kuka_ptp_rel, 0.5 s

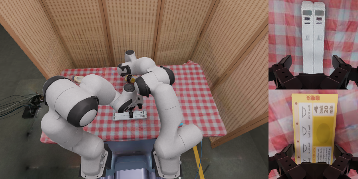R joints 23 51 -3 -86 3 136 85, 662 4 11, 0 0 -100, -94 35 0, 85. L joints -21 0 -21 -160 0 160 0, 288 -1 82, 0 0 -100, -100 -7 0, 85. Camera -191 -29 1116, 55 0 -84, 0 -100 0

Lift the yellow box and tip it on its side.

R: PTP_REL {A1 -0.21, A2 -0.02, A3 0.23, A4 0.00, A5 -0.25, A6 -0.03, A7 0.13}
R: GRIP(85.0)
L: PTP_REL {A1 0.69, A2 -0.19, A3 -0.83, A4 -0.04, A5 -0.16, A6 -0.10, A7 0.01}
L: GRIP(85.0)
